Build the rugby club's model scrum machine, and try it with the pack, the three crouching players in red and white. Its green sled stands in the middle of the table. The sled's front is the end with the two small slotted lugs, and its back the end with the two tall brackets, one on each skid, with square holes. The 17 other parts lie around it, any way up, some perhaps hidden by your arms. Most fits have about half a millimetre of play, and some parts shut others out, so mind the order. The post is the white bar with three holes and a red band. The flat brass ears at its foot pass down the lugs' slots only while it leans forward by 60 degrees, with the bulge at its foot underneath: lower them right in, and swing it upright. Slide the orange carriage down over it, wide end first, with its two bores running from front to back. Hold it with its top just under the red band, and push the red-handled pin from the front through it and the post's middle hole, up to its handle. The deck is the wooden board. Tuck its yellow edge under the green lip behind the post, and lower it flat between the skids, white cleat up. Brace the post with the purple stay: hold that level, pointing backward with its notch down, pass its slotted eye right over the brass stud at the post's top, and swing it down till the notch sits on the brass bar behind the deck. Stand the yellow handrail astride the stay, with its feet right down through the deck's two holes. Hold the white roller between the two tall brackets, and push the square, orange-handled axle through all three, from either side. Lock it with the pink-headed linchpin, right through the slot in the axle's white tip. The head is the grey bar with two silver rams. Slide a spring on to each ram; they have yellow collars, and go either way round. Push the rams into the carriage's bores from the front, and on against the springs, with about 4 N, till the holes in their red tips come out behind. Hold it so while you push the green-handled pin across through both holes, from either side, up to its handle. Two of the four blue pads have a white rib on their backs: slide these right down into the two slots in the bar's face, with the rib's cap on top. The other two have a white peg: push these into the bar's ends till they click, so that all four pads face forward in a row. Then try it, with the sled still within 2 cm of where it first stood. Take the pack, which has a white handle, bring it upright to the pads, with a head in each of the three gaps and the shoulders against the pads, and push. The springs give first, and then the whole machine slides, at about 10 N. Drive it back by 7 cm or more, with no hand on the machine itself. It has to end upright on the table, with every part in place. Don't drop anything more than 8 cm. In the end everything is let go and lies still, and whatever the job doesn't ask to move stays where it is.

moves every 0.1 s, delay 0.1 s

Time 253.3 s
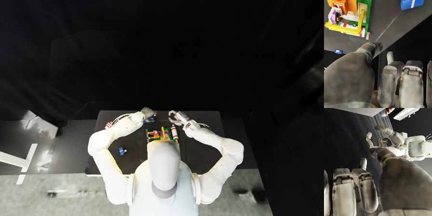C558 R520786409416548527489533406017e611741324 L489799416528594517529475592018e413728332

R528510524483521522500 L537494456508523510500
R525513521485519518500 L536500453506524510500
R516511514489513513500 L532507451504524509500
R510508509493508508500 L529513450503524509500
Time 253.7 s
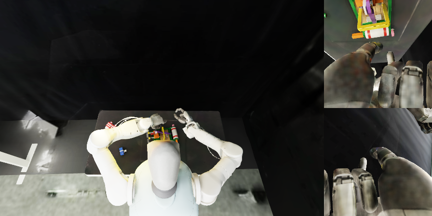C558 R533790420416527546451495413017e612748322 L507796394520596520566472569018e416720333

R504504504497504504500 L524519449501524508500
L520524448500525507500
L514529450498525507500
L510533450497525507500
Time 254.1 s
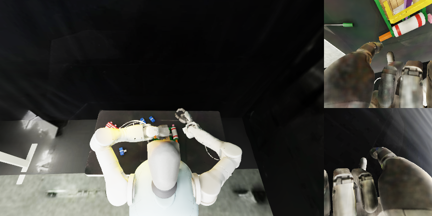C558 R535791421417525550447489416017e611750322 L516805372515598515590480539018e421719336

L504535452496525507500
L499537454494526506500
L494539458493526506500
L491540459492526506500
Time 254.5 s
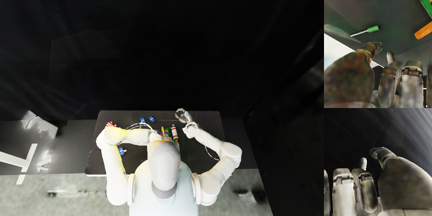C558 R534791421417525550446489416017e611750322 L517821352509600503600491503018e429723339

L490533466492524505500
L489527473492521504500e528509507
L491514482494515503500e524498505
L495501489497510502500
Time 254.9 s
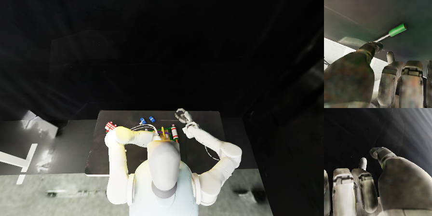C558 R534791421417525550446489416017e611750322 L512833338501599489595496470018e439729342

L497499496499504501500
hold
hold
hold
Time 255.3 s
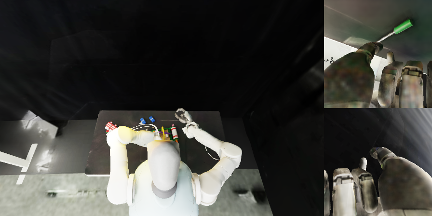C558 R534791421417525550446489416017e611750322 L511833337499599488594497465018e442729343

hold
L500510500
L501520500499499500500
L501518499
L500514499e513503502
L500511499e514500502
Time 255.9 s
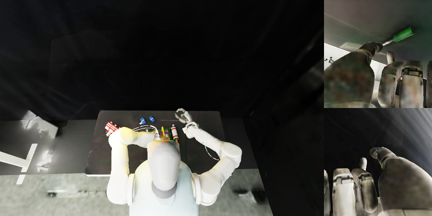C558 R534791421417525550446489416017e611750322 L511840336499599486594496466018e444733343

L501508499
L500505499
hold
hold
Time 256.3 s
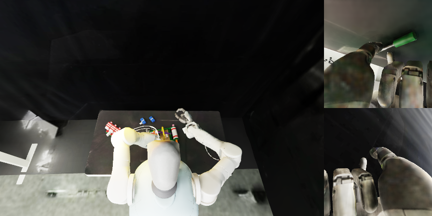C558 R534791421417525550446489416017e611750322 L511843336499599487594496466018e447733343

hold
L500501500500500500493
L500501500500500500493
L500501500
L500502500
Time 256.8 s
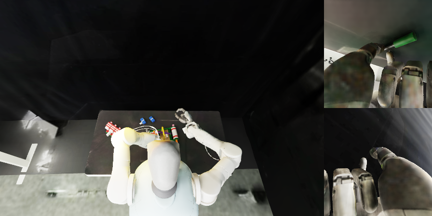C558 R534791421417525550446489416017e611750322 L511843336499599487594496466011e447733343

L500502500
L500502500e506498501
Le506498501
L501501501
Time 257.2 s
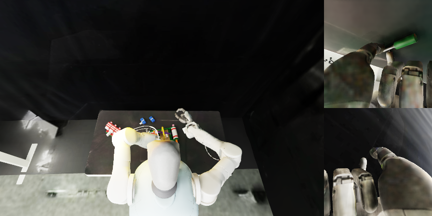C558 R534791421417525550446489416017e611750322 L511844336499599487594496466011e448733343

L501502501
L500502500
L500500500
hold
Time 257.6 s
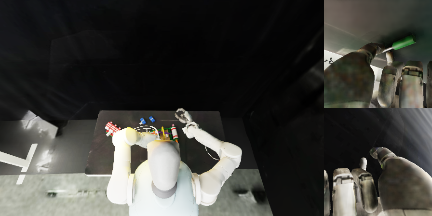C558 R534791421417525550446489416017e611751321 L511844336499599487594496466011e449733343

L500500500
hold
L500500500
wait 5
R495501497495500508508 L500500500500500500490
R490502493491500516508 L500500500500500500490
R483504487485500523500
R479504484480499529500
